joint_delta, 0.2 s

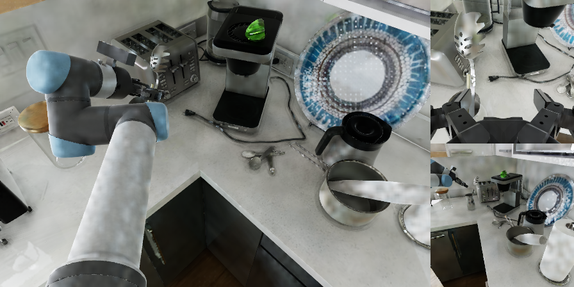R joints -129 -76 90 -146 -119 27, 430 555 284, 75 16 -65, 21 -98 0, 85. Camera 141 6 760, 45 46 -77, 71 -70 0

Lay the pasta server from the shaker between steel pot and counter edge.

R513545467481453519500
